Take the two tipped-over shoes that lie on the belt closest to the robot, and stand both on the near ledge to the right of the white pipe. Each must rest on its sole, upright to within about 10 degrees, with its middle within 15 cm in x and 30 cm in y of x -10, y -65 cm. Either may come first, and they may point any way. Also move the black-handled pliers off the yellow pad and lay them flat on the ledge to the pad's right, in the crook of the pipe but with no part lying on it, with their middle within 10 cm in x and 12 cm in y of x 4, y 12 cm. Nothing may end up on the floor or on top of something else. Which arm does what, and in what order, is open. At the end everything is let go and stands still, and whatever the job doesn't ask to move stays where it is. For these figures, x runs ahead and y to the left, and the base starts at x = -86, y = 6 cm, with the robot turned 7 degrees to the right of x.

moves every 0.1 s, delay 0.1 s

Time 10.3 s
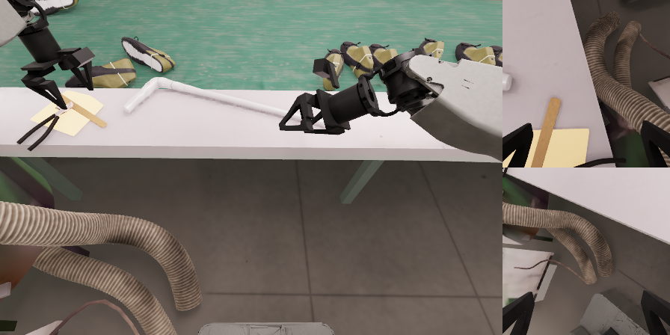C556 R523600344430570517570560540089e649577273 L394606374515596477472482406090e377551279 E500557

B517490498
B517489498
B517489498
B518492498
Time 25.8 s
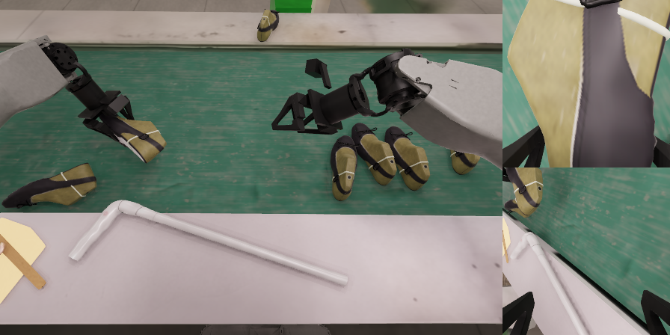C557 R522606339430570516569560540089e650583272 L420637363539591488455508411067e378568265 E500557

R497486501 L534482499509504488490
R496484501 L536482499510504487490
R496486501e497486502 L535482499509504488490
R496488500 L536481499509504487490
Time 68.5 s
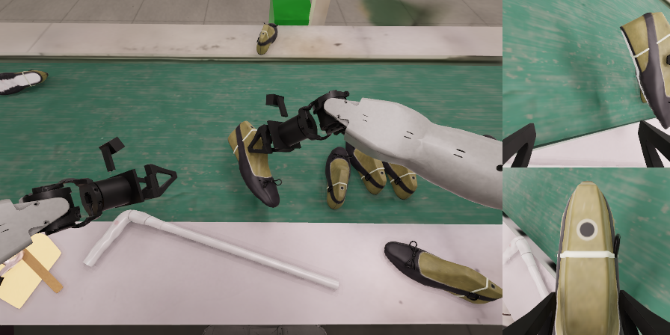C557 R505635349432572513569557545052e633595281 L449630323555558560580441484082e354555213 E500557

R535494485502496497490 L462508479496502508495
R528494495502498497490 L467507485497500508500
R531498496502499496490 L470505486497501507500
R532498492503498496490e523478486 L469506482496502507500
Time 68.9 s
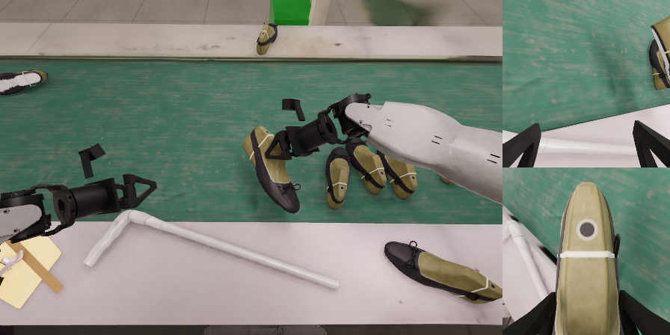C557 R516634345435575512569553549052e642589276 L438631318551564557584448483077e354545208 E500557

R535495485502497497490e527474483 L463508479496502507500e503461488
R530495495502499496490 L468506485497500506500e503467492
R531494499503500496490 L467507483497501507492e504469492
R531496492503498496490 L464509479496502508492
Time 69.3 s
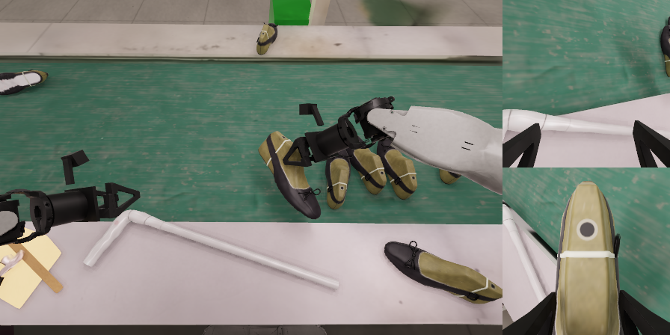C557 R527633341437577512569549553052e650582270 L428632313549569554586453481073e355535204 E500557

R536497484502496496490e524476479 L460507478496502508500
R530499492501499496490e518476485 L469505486497500506500
R533496497502500496490 L469505486497500506500
R533491496504498497490 L467505482496501507500
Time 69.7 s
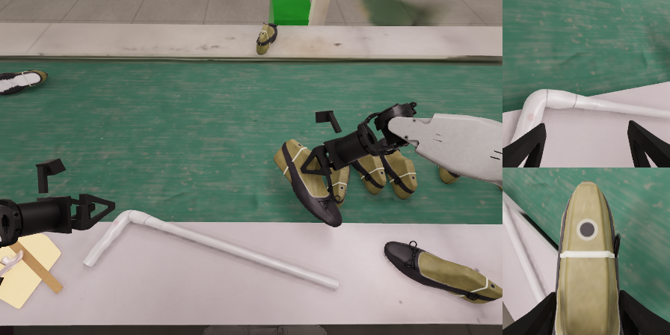C557 R537633336439579510569546556052e656576264 L417633307544574551590460480068e357526200 E500557

R536494488503497496490 L462507478495502508500
R531500492501499496490 L468504484497501507500
R531501493501500496490e514482481 L469503486497501507492
R532499490502498496490e515480479 L467504482497501507492
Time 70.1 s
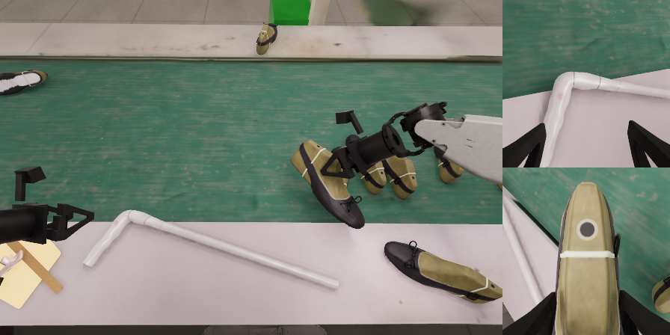C557 R548632331441580510568543559052e662572255 L406634302539579547592468478065e359519198 E500557

R538495488503497496490 L462506478496501507500
R532493497503500496490 L470505483497500506500
R533498497502501495490 L469502486497501507500
R533499490502498496490 L468502484497502507500
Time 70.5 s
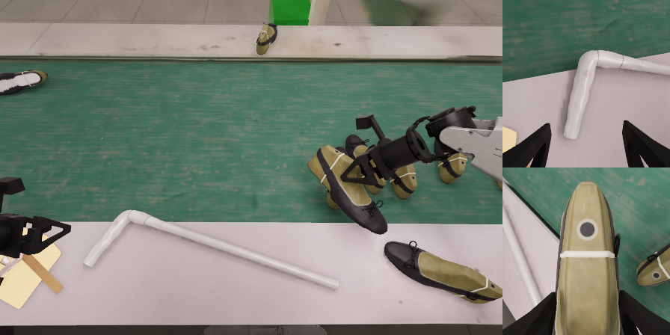C557 R559631328445583510568538563052e667567247 L395635296534583544594474477059e362513196 E500557

R536498485502497496490 L461504479497502508500
R532501492501500496490 L469503484497500506500
R533502494501500495490 L469503484497500506493
R533499490502498496490 L468503483497502506493
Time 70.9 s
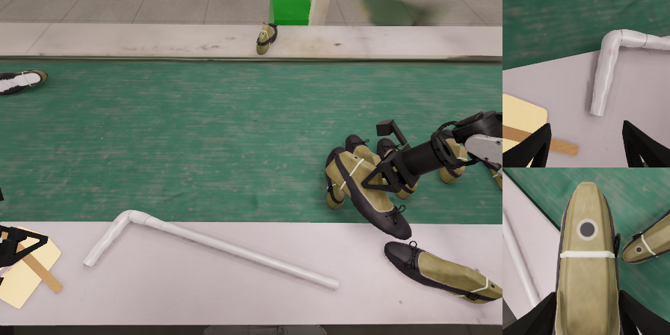C557 R569630323447584509566535566052e670564238 L385636291529587541595480475057e364508195 E500557

R538498487502498496490 L462503479497502508495
R533500492501501496490 L470503483497500506500
R533501493502501495490 L470501485497500506500
R533500490502499496490 L468502483497502506500
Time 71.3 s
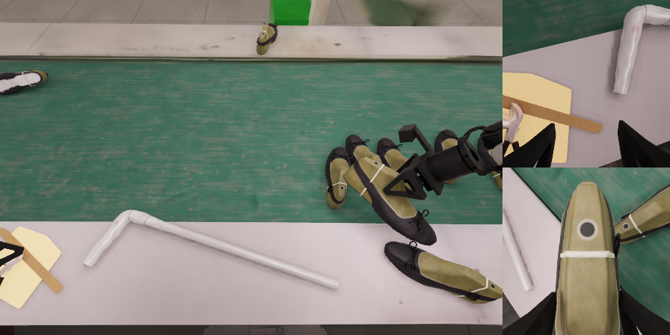C557 R581630319450586510566530569052e673561228 L374637285523590537595487472052e365505195 E500557

R538499487502498496490 L461503480497502508500
R532501493501500496490 L470502483498500506500
R532500494502500495490 L471505485498500505492
R533499490502499496490 L469511485498501505492
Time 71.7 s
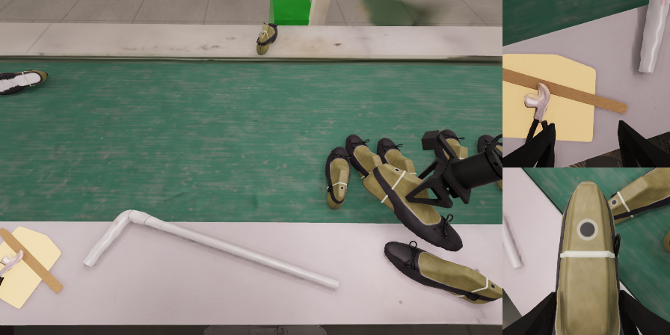C557 R591629314453588509564527572052e674558219 L364638280518592535595493470048e366503195 E500557

R539499487502499496490 L462515483497501507500
R534501492502501496490 L473511486497500505500
R532500493502501496490 L480517492
R534500491502499496490 L479525494499500501500
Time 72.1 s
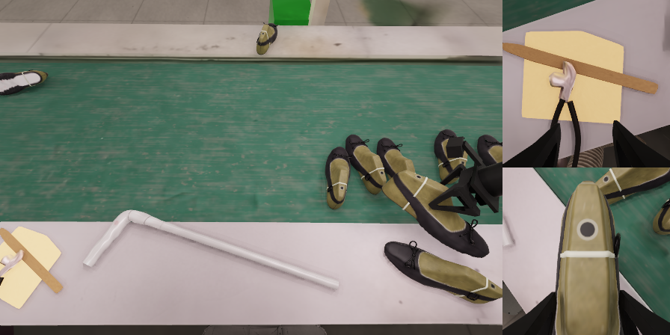C557 R602629310455589510562523575052e675556210 L353642276513593533595498468043e365505196 E500557

R540499487502498495490 L473532494
R534501492502501495490e500485480 L483524491498500501500
R532500492502501496490e499483482 L493511494
R535502489502499496490 L499503496
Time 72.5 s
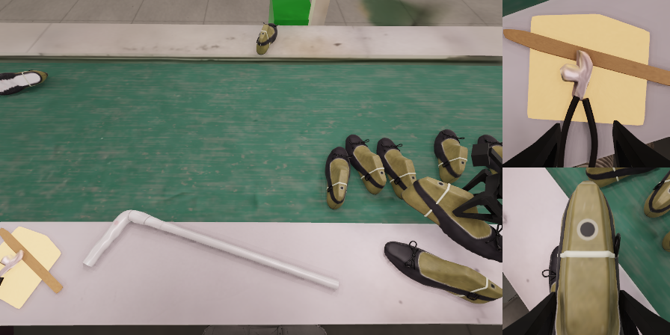C557 R612627307458590512561518577052e675553202 L347652275513594532595498468043e362511199 E500557

R543505482501498495490e498481474 L496499497
R538505486500502495490 L496499496
R536502492502501495490 L496499496
R537501489502499495490 L496499496
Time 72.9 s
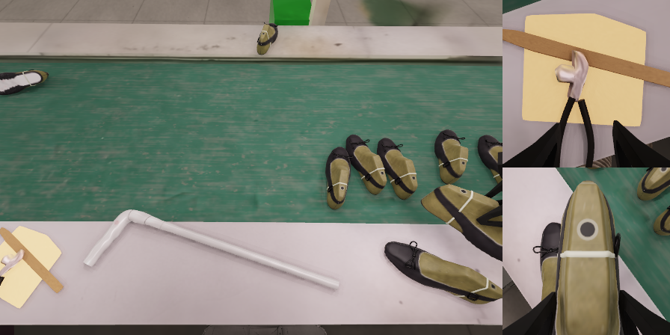C557 R624628302461591511558515580052e674548195 L348652275513594532595498468043e362511199 E500557

R541499487502499495490 L496499497
R534499491501501495490 L498499498
R535500493502501495490
R537499491503499495490
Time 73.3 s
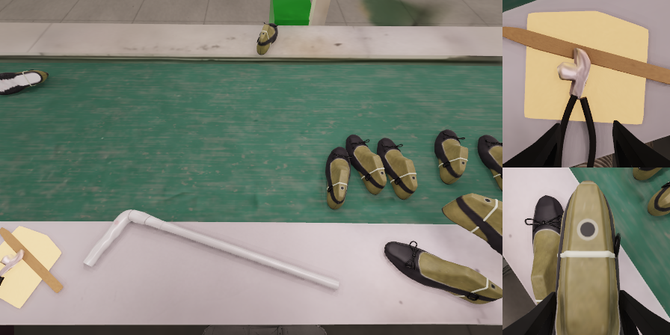C557 R634627297464593511556512582052e673544189 L347652275512594532595499468043e362511199 E500557

R542499487503499495490e495481483
R534499490501501495490e496483487
R537500491501502494490
R538502487502500495490
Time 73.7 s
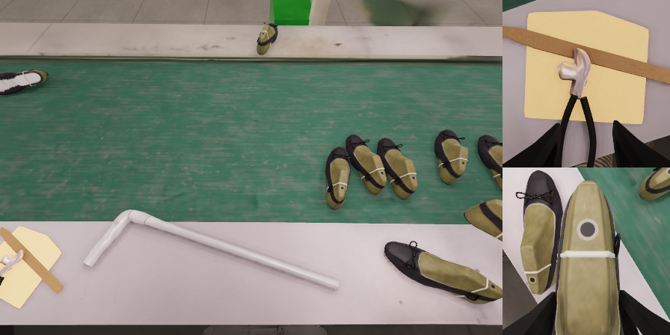C557 R645626293467594512554508584052e672540184 L347651275512594532595499468043e362511199 E500557

R542500486503499495490
R534500488501501495490
R537505490501501494490
R536509490502500495490
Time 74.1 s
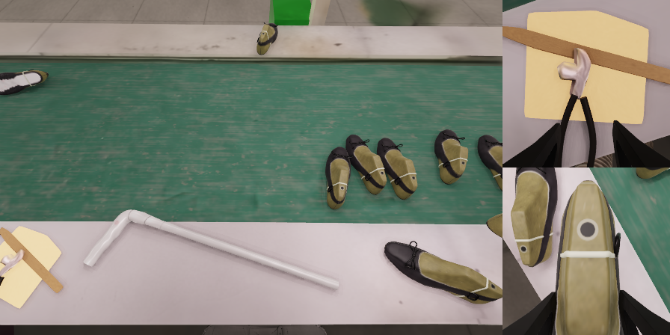C557 R656626289470595513551504586052e670537180 L347651275512594532595499468043e362511199 E500557

R541512486502499495490
R533523489501501496490
R524532495501502496490
R513537498501502497490e504500512
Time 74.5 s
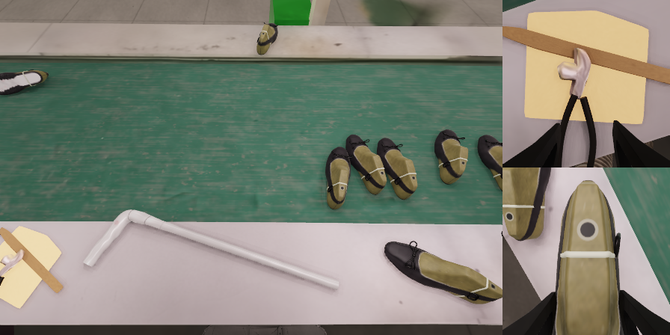C557 R666634285473595514550501587052e670537180 L347651275512594532595499468043e362511199 E500557

R507526500e503498511
R506520500
R508518500
R509519500501502498490
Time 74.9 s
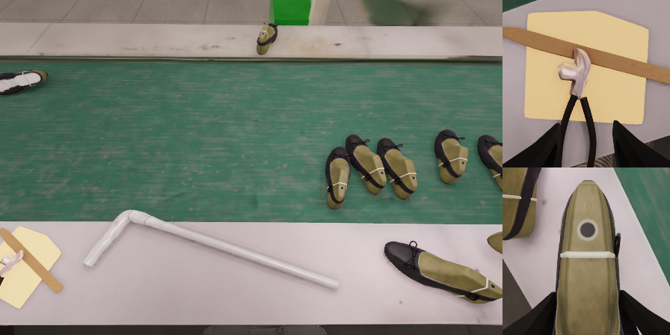C557 R664643285472595514548501588052e671538184 L347651275512594532595499468043e362511199 E500557

R508517499
R508513500
R509510501501502497490
R509509500501502497490
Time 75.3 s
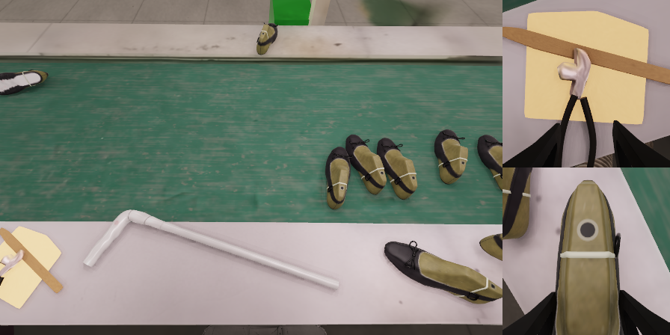C557 R664648285472595514548502588052e672539186 L347651275512594532595499468043e362511199 E500557

R509509500501502497490
R509510499
R510509499
R509506499
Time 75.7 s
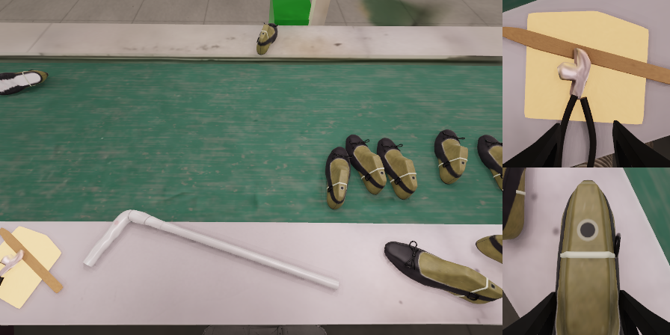C557 R664651285472595514548502587052e672540187 L347651275512594532595499468043e362511199 E500557

R509503499
R509502499
R510501499
R509501499
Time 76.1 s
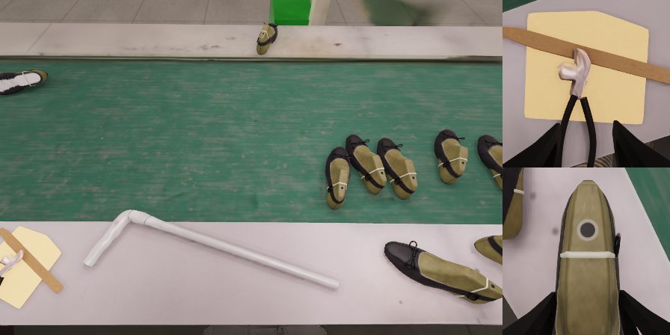C557 R665652286473595514549501587052e672541187 L347651275512594532595499468043e362511199 E500557

R507500499
R505500499
R504500499
R502499499
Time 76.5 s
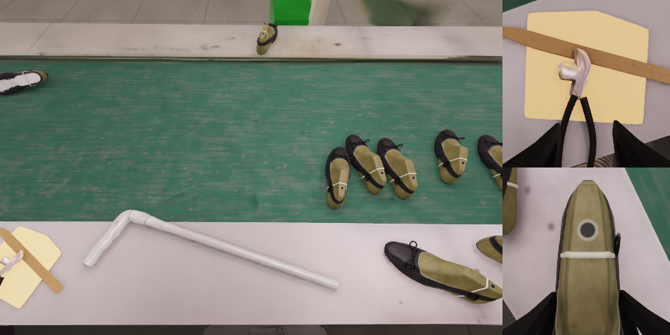C557 R666653285474595515549500587052e672540187 L347651275512594532595499468043e362511199 E500557

hold
hold
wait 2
R500503500 L499513504500502500500
R500506500 L497527509500504501500
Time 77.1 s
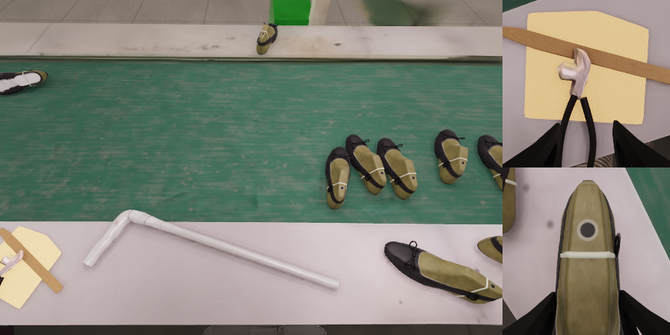C557 R667653285475595515550499587052e672540187 L346652275511594532595500467043e361513200 E500557

R499508499 L497533511500504500500
R498508499 L505533509500503498500
R498507501 L504527505
R498507501 L500522504500502500500
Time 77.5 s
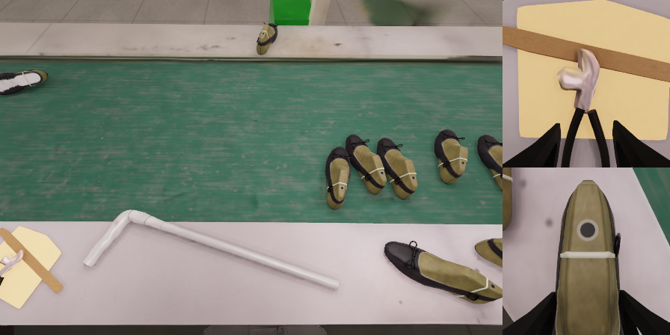C557 R667656285475596515550500586052e673541188 L345665277513594531593499463043e358522202 E500557

R499505500 L500514504
R499504500e501496507 L500511503
R499503500e501495507 L501509502
R499503501 L500509501
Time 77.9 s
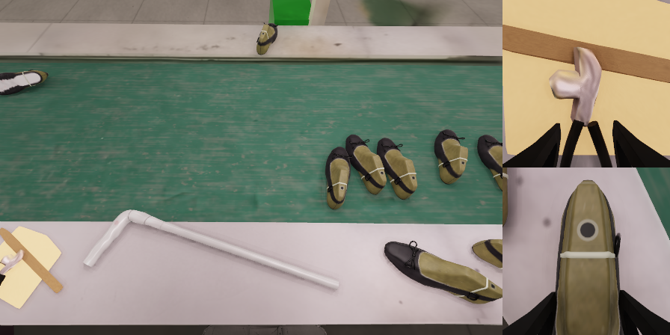C557 R667658285476596516550498587052e673541189 L344669278513594530593500462043e357527204 E500557

R498504498 L501509501
R498503500 L502509501
R498502501 L501508501
R497503500 L500507501
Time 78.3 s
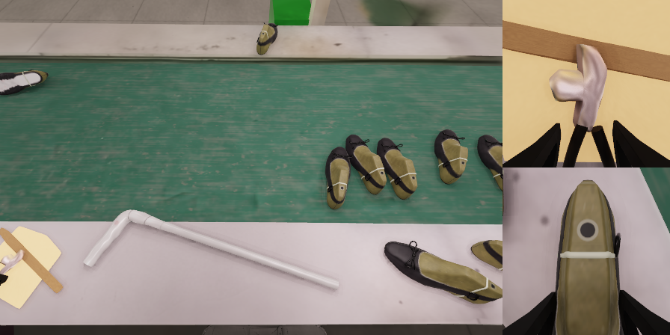C557 R667659284475596515550499587052e673541191 L344672278513594531593500462043e356530204 E500557

R498501500 L501505501
R498500501500500501523 L501503501501500500460
R499499501500500501523 L501501500501500500460
R498499501500500501521 L502500500500500500471
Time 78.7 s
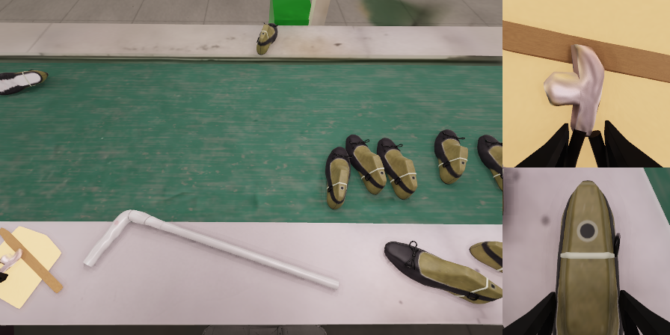C557 R667659285475596516550499587069e673541191 L344673279512594531593501462029e356531205 E500557

R498501498 L501501500500500500472
R498503496 L501501500500500500472
R498501498 L501500500500500500472
R499501498
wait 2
